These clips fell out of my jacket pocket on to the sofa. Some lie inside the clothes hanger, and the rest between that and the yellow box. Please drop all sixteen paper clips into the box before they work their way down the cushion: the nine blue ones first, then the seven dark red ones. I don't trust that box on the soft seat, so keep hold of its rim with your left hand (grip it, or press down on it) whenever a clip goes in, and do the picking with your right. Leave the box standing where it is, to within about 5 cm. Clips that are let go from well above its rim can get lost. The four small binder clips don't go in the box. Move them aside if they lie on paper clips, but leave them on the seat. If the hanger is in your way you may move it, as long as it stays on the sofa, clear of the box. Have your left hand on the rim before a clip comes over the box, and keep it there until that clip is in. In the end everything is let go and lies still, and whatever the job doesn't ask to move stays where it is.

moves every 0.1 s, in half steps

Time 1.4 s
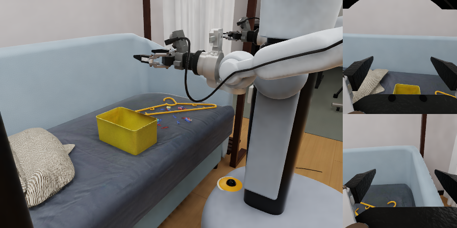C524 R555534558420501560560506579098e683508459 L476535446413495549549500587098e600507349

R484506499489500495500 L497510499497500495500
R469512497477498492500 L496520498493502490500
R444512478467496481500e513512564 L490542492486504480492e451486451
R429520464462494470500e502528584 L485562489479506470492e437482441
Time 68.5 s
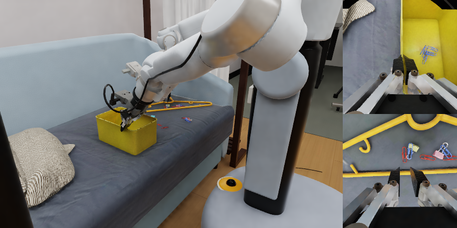C524 R496614546497600499599503516018e581503543 L457602447454581537562500579003e529510343

R514510541503508493500
R503500518
R499498506
R498496501
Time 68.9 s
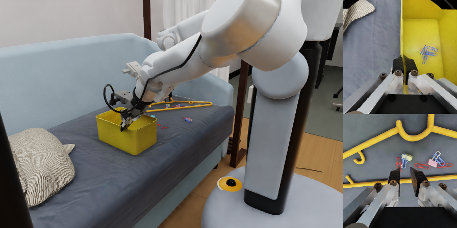C524 R498616551500600500599500513018e579503543 L457602447454581537562500579003e529510343

hold
hold
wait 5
R498512504499492498500
R497524507499482498500
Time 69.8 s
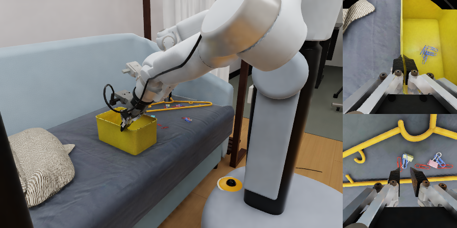C524 R497617551500600499599500517018e578503542 L457602447454581537562500579003e529510343

R500526507500488500500
R502522503
R504520502
R503518498
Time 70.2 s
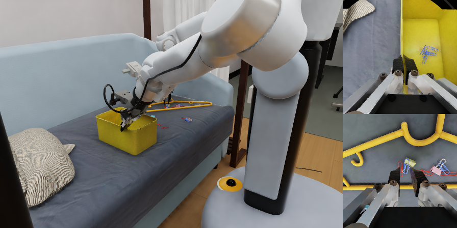C524 R497620552500600499598501520018e576503540 L457602447454581537562500579003e529510343

R504514499
R503512498
R504508499502498499482
R503506498502498499482
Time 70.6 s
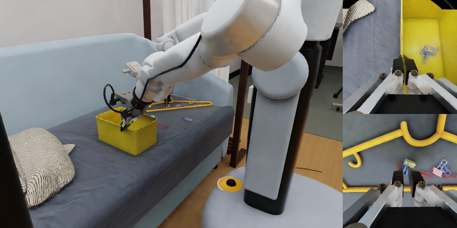C524 R497621552500600499598500520008e576504539 L457602447454581537562500579003e529510343

R502504499500500500490
R502504499500500500494
R502490499500500500494
R502474499500500500494
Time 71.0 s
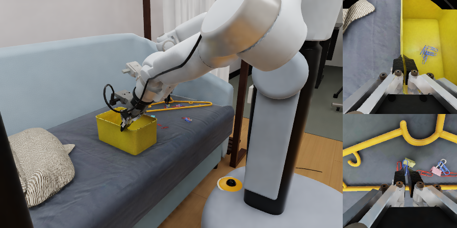C524 R498620552500600500598500521006e577503540 L457602447454581537562500579003e529510343

R500464500
R496460501
R496474501
R496488501
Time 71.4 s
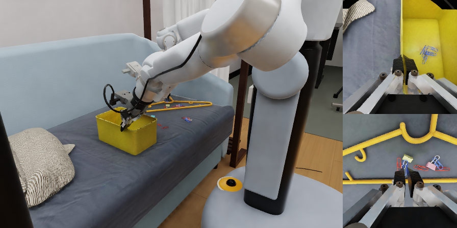C524 R498615551500600499598500521006e579502543 L457602447454581537562500579003e529510343

R498496501
hold
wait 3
R496496488501498502494
R493492476499496503494
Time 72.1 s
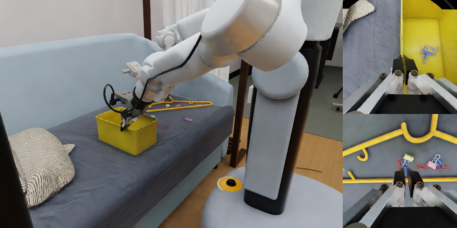C524 R497614550499600500598501521006e580502544 L457602447454581537562500579003e529510343

R482484442497492507494
R476478417497490509494
R467470389495486513494
R464466379496486515494e513526486
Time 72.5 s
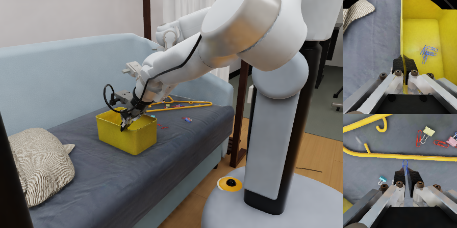C524 R491608534491600498596509527006e581503544 L457602447454581537562500579003e529510343

R464466374496486515494e508528480
R462466365491486516494
R460464369494484516494
R460464372494484516494
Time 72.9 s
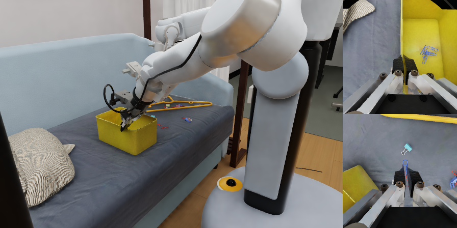C524 R483601510481598493591520535006e581507540 L457602447454581537562500579003e529510343

R462464368494484516494
R463466370494484516494
R465470369494484516494e481524455
R465472369494484516494e480526450
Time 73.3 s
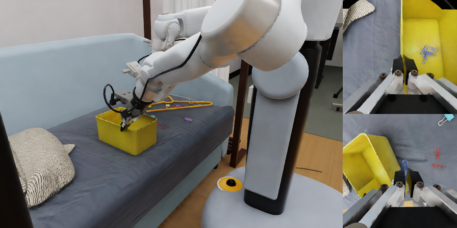C524 R475594486471595488584532543006e577510533 L457602447454581537562500579003e529510343

R467484365493486515494
R468494369496486515494
R477526397496486512494
R483552427495488511494
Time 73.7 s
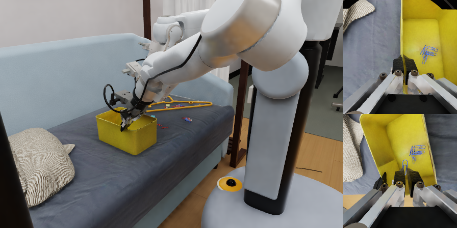C524 R468594463462590481576543549006e573514524 L457602447454581537562500579003e529510343

R493558469497492507494
R500550486
R501528497501498502514
R502512496500498500509
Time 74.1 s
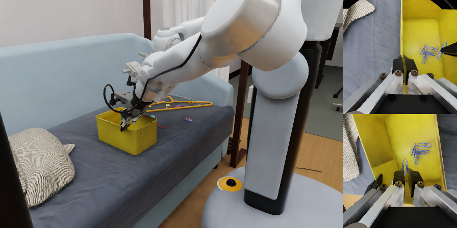C524 R467601461460589479574545551011e573516521 L457602447454581537562500579003e529510343

R504504495500498500506
R503504498
R503504498
R503504498
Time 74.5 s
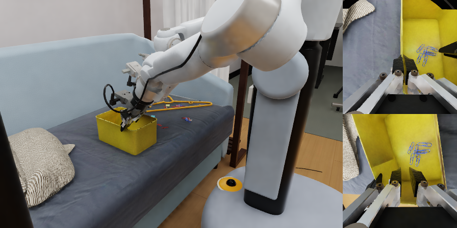C524 R467601460460589479573545551015e573516521 L457602447454581537562500579003e529510343

hold
hold
hold
hold
R501488502
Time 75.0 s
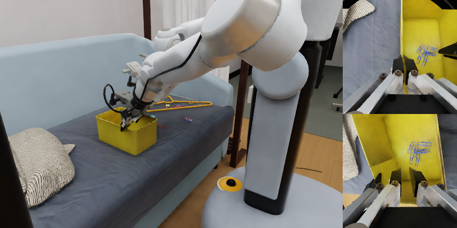C524 R467601460460589479573545551015e573516521 L457602447454581537562500579003e529510343

R504476502502498499500
R515454526505494494500
R521436548508490490500
R529456587509490492500
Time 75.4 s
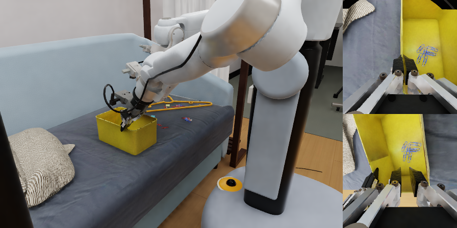C524 R472594466467592480572539557015e574512527 L457602447454581537562500579003e529510343

R535484610507492493500
R547512623509492489500
R548518622512490489500
R548524618510490490500
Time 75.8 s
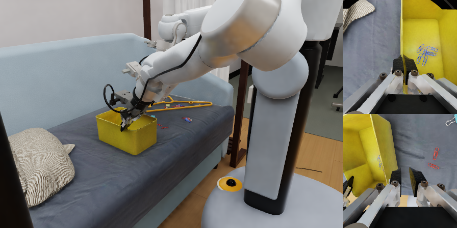C524 R482596489474595484570530565015e581508539 L457602447454581537562500579003e529510343

R554532616509490489500
R552532617509490489500e538492534
R551532618509490489500e536490531
R552532617509492489500
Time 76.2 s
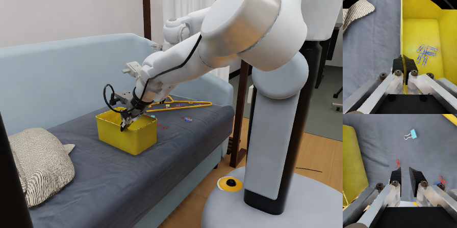C524 R493602510483598488566520573015e588505546 L457602447454581537562500579003e529510343

R551532618511492488500
R551532618511492488500
R551532618510492490500
R554532620510490490500
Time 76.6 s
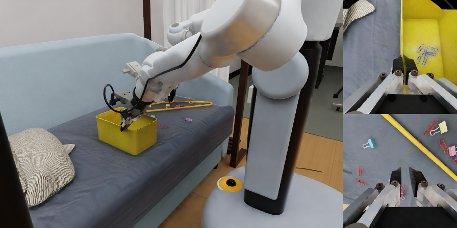C524 R503609533492599493561510579015e592501552 L457602447454581537562500579003e529510343

R556532619511490488500e505464528
R548528608509494489500e486448529
R541524601510494490500
R529514577507494493500
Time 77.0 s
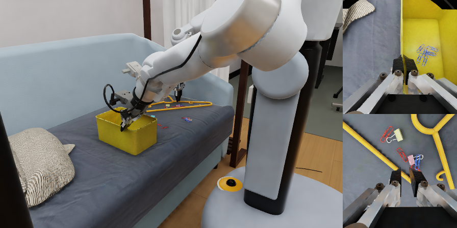C524 R512615551499600498557503582015e591493556 L457602447454581537562500579003e529510343

R519508552507496495500e478460513
R508500529
R498498508
R496498501
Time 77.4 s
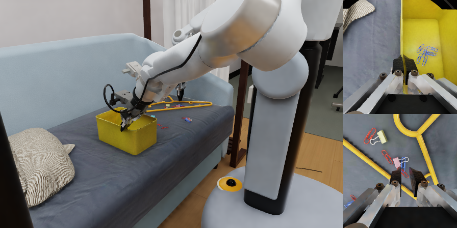C524 R514616556500600500555500583015e589489558 L457602447454581537562500579003e529510343

R494498499
R496498501
R496496501
R497498502
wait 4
R493512505500506500500
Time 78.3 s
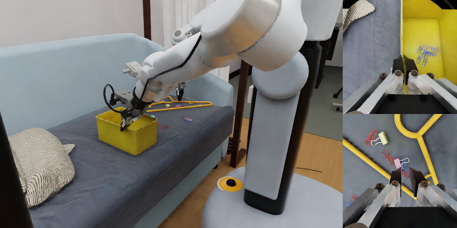C524 R514616556500600500556500583015e588489557 L457602447454581537562500579003e529510343

R488526511500512500500
R493528507499508498500
R498524501e476494490
R502518499e478486496
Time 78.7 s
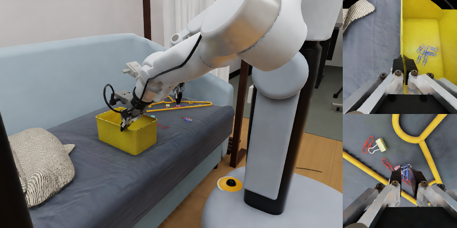C524 R512621557500600499560501580015e585491555 L457602447454581537562500579003e529510343

R503512505
R501508504
R500506500
R503504501500500500485e486484500
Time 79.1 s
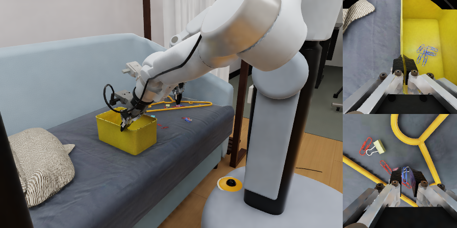C524 R512622557500600500560500580011e583490554 L457602447454581537562500579003e529510343

R503504501500500500485e484478501
R505502504502498499493
R504500502502500499494
R503486501500500500494
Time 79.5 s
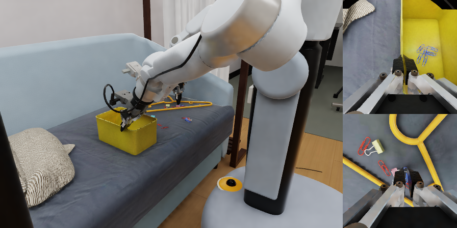C524 R513622558501600500559500580006e581487555 L457602447454581537562500579003e529510343

R502470499500500500494e496464515
R497458502e495454518
R497456507
R501474504
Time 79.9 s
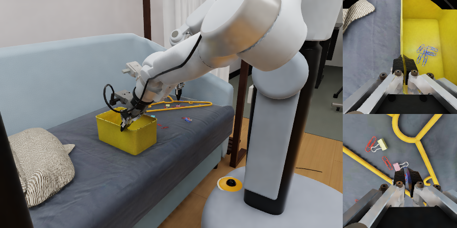C524 R512616557500600500560500580006e581481557 L457602447454581537562500579003e529510343

R501492502
hold
hold
R498496490498500501494
R492492479
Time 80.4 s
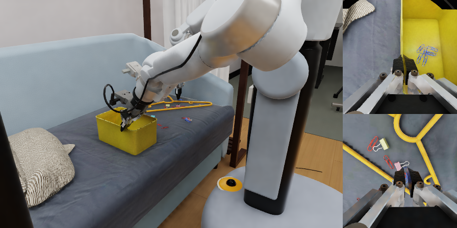C524 R512615556500600500560500580006e581480558 L457602447454581537562500579003e529510343

R476482451496502505494
R459476426494502509494
R448468400492500513494
R444464391492500513494
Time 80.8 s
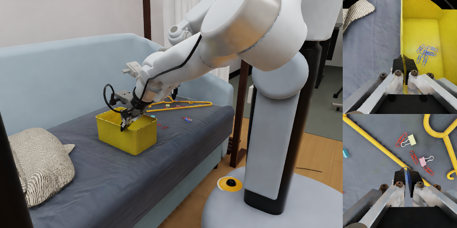C524 R504610542494600497561507579006e580480557 L457602447454581537562500579003e529510343

R443460383492500513494
R442460385492502513494
R443462383492502513494
R443462386492500513494e490534478
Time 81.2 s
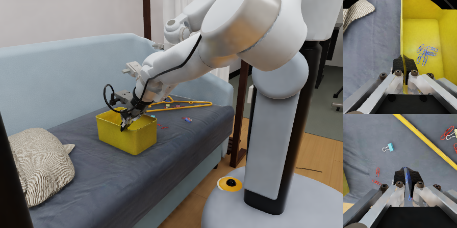C524 R493602521484598493561516577006e576480554 L457602447454581537562500579003e529510343

R445464382491500511494e492544474
R446466380489502512494
R446466380490500514494
R445464382490500514494e477536463
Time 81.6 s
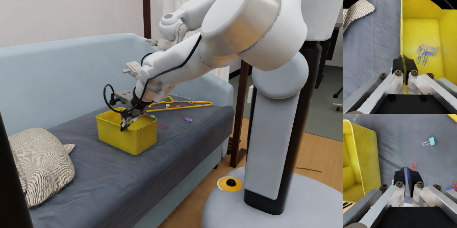C524 R481595499475596487560526575006e572487549 L457602447454581537562500579003e529510343

R448470383492502513494e478544454
R449474377489502512494
R453486377491500511494
R452498385491502511494
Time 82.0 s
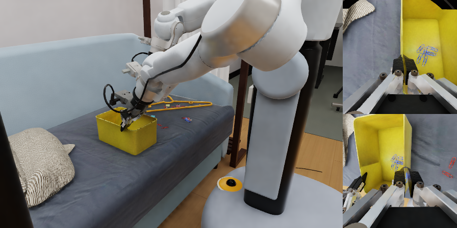C524 R471591476466592482559536573006e567494539 L457602447454581537562500579003e529510343

R463530416492502510494e488552440
R475554447494500509494e503558449
R493556473493502505494
R498542487
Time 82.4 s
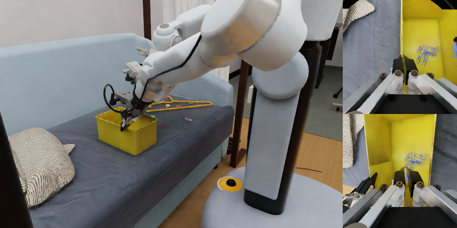C524 R466598466461589479557542571006e566502531 L457602447454581537562500579003e529510343

R498522497498500501514
R501510497500500500509
R502504499500500500506
hold
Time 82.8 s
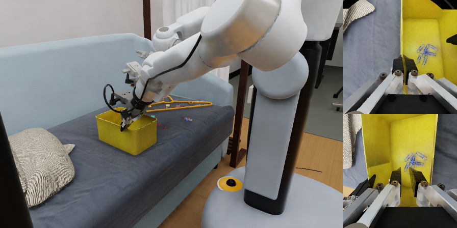C524 R465601466460589479557543570015e566503530 L457602447454581537562500579003e529510343

hold
hold
hold
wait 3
R503486501501500497500
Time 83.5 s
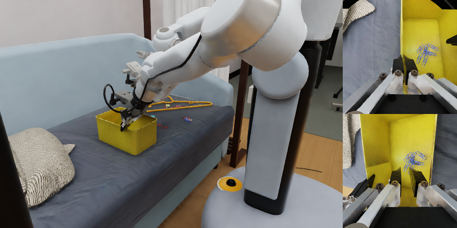C524 R466601466460589479557542570015e566503530 L457602447454581537562500579003e529510343

R506474501502500496500
R524454517506502491500
R546442534507502485500
R569468554507502485500
